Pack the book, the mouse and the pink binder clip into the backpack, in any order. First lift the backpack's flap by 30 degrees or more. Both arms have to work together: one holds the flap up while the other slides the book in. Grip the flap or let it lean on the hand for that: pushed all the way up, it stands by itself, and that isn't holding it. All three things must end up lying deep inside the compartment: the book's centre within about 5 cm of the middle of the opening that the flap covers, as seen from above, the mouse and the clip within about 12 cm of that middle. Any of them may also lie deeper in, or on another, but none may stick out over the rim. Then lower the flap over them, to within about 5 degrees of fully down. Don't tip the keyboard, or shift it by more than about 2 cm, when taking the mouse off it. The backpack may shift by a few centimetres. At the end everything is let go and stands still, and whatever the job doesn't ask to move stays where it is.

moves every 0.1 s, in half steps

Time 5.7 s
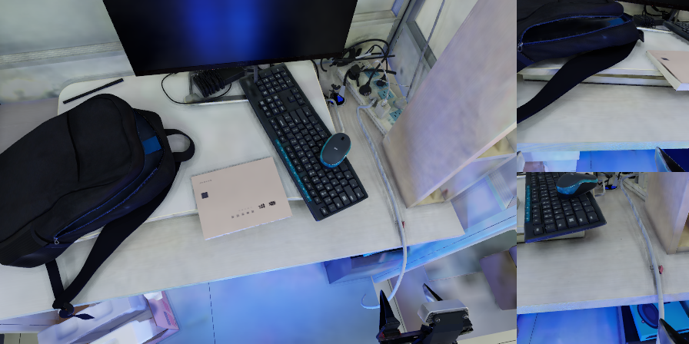C564 R574668271486532594599506513088 L433665246498522598598482507088

R501502504497496495500 L497498518500496502460
R502502509495492493500 L495496536501494504460
R501496516494486489500 L491482557507488505460
R500488520497480485500 L487472571513484509460
R500488522497478483500 L485462577515482509460
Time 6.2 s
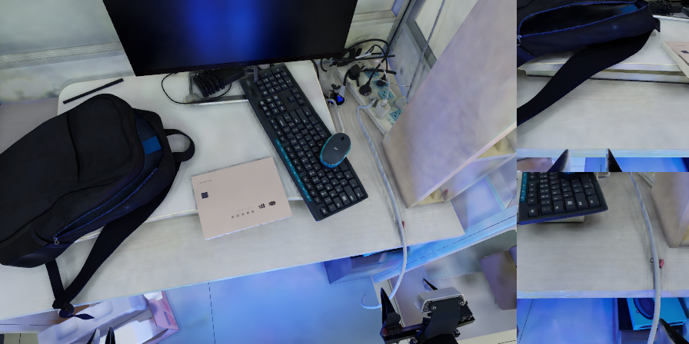C564 R576671273482542589598501520088 L432669256490528595598486514016

R500490522496476481500 L483452580519482510476
R500490522496476481500 L484458583517484509495
R502492523496476481500 L485468581513484509500
R501492516498484487500 L490472553511488506500
R501492516498484487500 L488478551509488506500
